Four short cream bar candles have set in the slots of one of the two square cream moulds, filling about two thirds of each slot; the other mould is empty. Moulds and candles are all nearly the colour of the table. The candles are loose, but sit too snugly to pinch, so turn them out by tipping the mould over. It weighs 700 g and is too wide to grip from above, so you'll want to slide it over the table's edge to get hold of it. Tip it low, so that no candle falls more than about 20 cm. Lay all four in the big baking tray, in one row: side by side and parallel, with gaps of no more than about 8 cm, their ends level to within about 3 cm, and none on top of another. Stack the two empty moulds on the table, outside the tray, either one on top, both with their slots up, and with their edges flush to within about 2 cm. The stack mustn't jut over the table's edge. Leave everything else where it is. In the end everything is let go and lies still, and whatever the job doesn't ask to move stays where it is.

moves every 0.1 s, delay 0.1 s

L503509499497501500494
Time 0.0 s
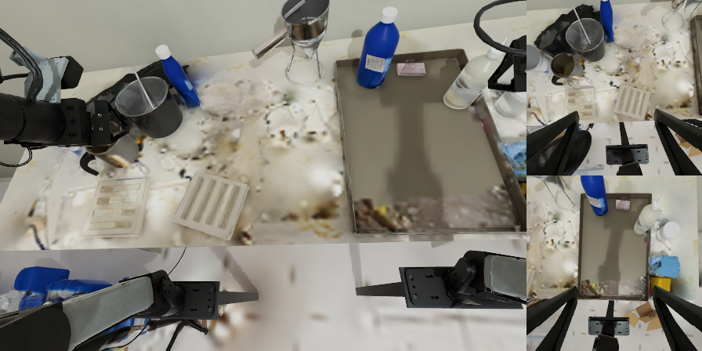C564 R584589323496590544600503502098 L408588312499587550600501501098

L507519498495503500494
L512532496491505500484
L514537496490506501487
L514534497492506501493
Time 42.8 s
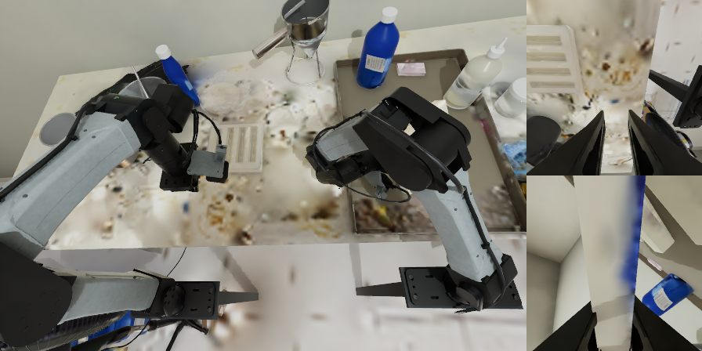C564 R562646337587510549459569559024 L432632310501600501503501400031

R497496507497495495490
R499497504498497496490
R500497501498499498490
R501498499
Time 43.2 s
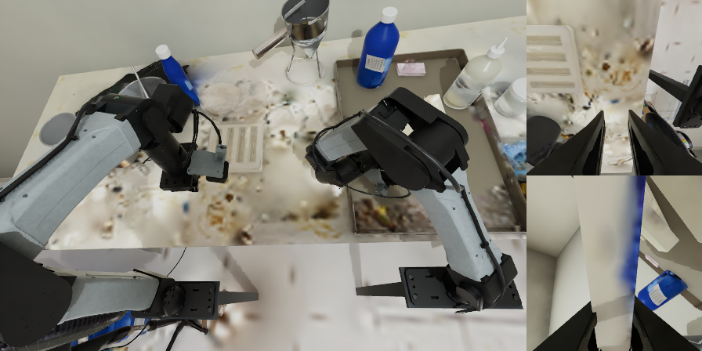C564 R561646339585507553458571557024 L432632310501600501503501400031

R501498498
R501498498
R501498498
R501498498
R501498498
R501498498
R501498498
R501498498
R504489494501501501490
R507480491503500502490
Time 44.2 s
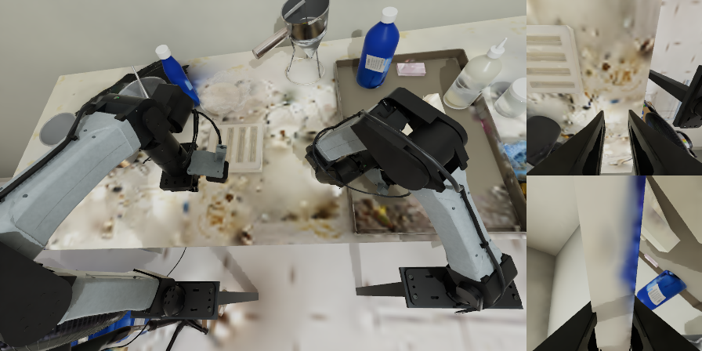C564 R561646339585507553459572556024 L432632310501600501503501400031

R511467485506500505490
R512457482510500507490
R510459484511500508490
R509467485515500510490
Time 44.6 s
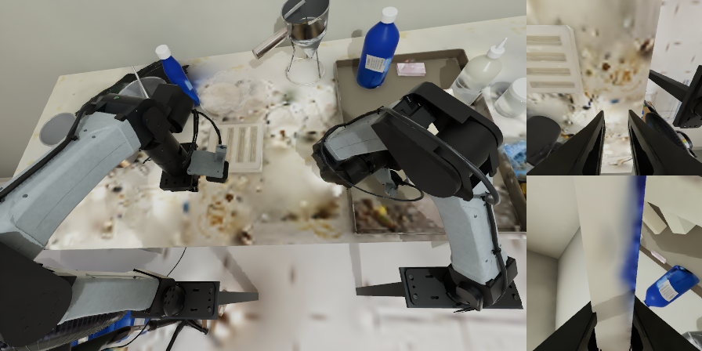C564 R564635335584509553454564562024 L432632310501600501503501400031

R511473484516500511490
R511475483519500513490
R510474484522500516490
R505477487525499518490
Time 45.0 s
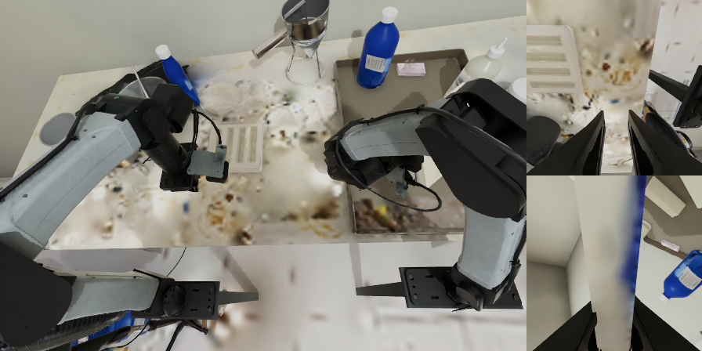C564 R569626329584510554449551570024 L432632310501600501503501400031

R501482489527499519490
R494487492528498520490
R489490494529497521490
R486492495530496522490
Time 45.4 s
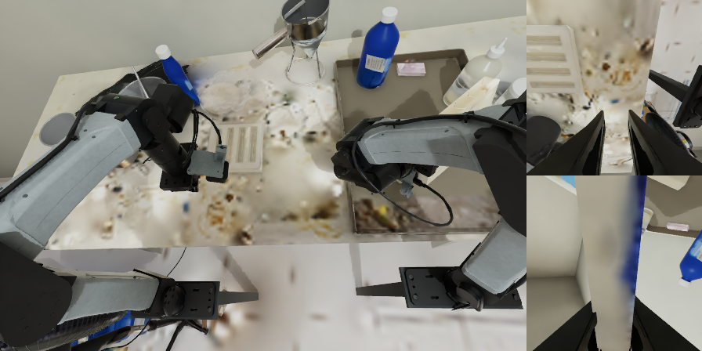C564 R570620325582512557443529577024 L432632310501600501503501400031

R484492495530495523490
R480495497530495523490
R476497499530495524490
R474498500530495525490
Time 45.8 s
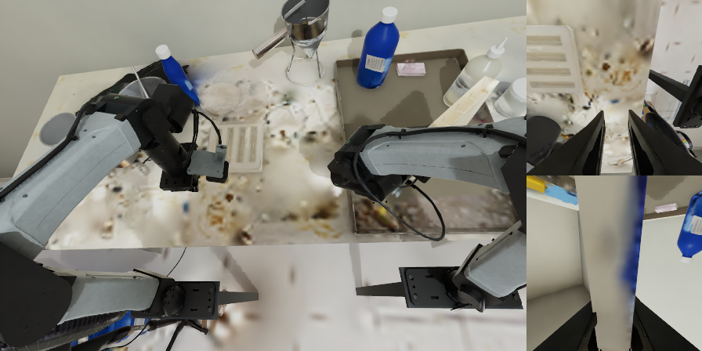C564 R566618322577513563436503577024 L432632310501600501503501400031

R473497500529494525490
R473496500528494526490
R472495501527494526490
R472495501527495528490
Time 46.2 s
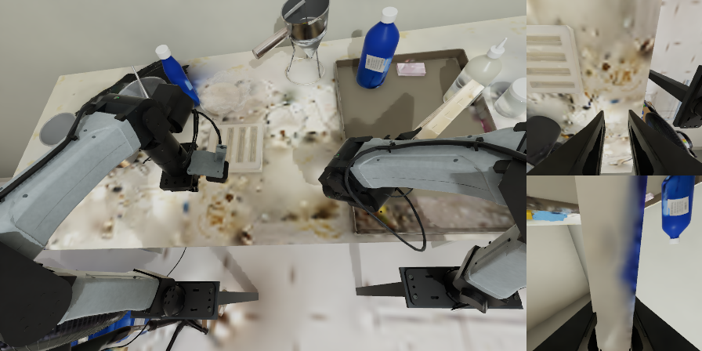C564 R559618321570513570433478571024 L432632310501600501503501400031

R471494502528495530490
R469495501527494531490
R467496499527494532490
R464499497526492533490
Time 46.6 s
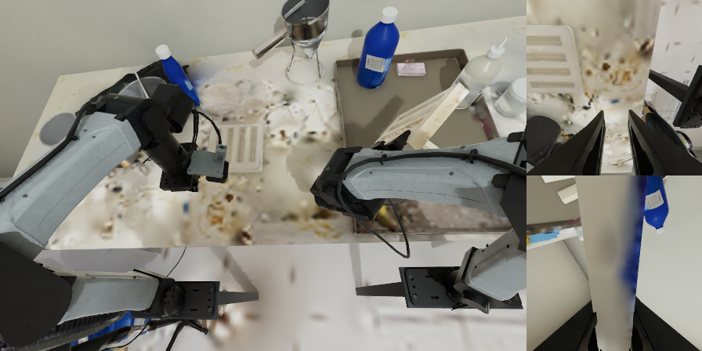C564 R553618319563514576435456562024 L432632310501600501503501400031

R462502495526492535490
R459507492525490535490
R457511489524490537490
R455517486522489537490
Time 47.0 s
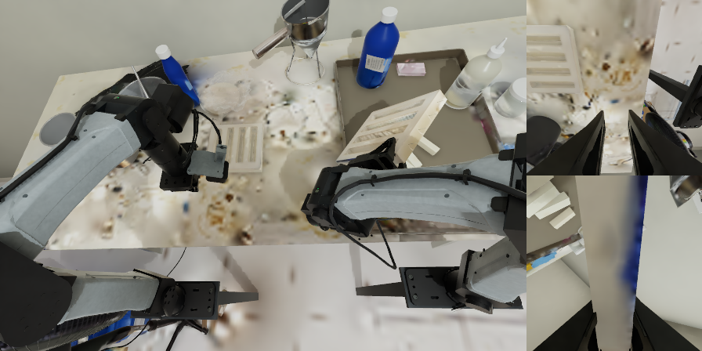C564 R544619315552514584441435547024 L432632310501600501503501400031

R454521484520488537490
R466517489517492532490
R467520488515492533490
R464523486514491534490
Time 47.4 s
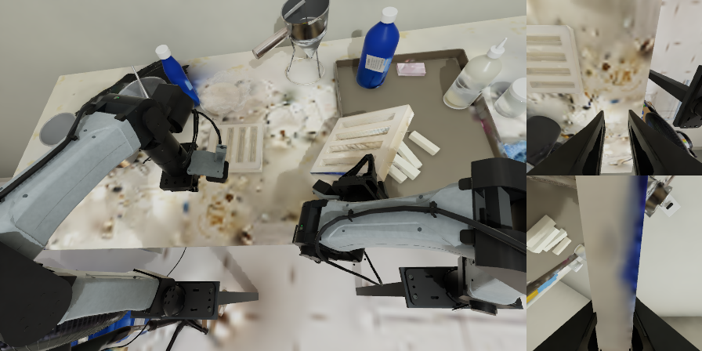C564 R534623309539513591448422534024 L432632310501600501503501400031

R468521488512492532490
R463524484511490534490
R461525482511489537490
R466524485510491534490
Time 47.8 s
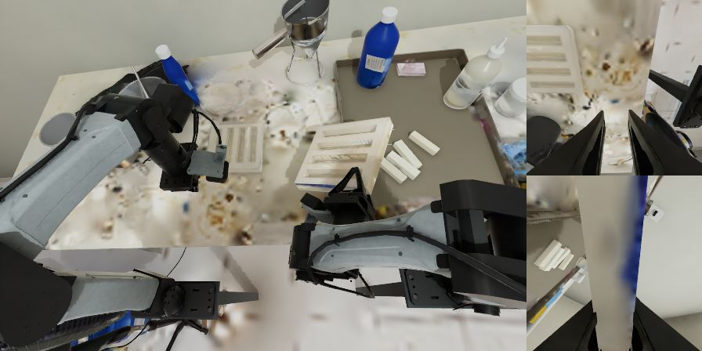C564 R526627304528513595456414525024 L432632310501600501503501400031

R465528481509490534490 L506501497
R465529479508490535490 L513501494
R464530477507489535490 L517501492
R464533473507488535490 L525501487
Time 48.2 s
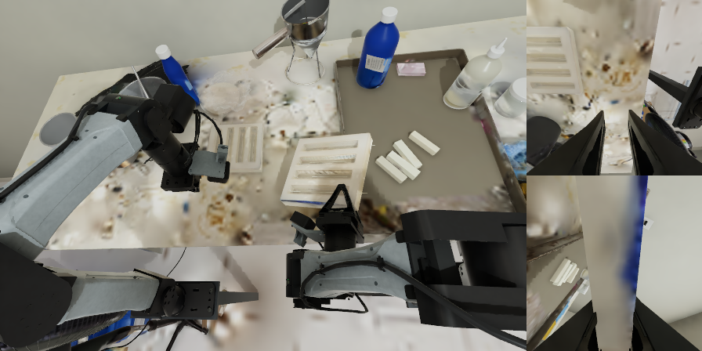C564 R519634297516512598462409518024 L435632310501600501502501400031

R466534471506489535490 L531501484
R468535469505489534490 L535501481
R475525478503492531490 L525501485500497500500
R479524477502493529490 L525501485500496500500
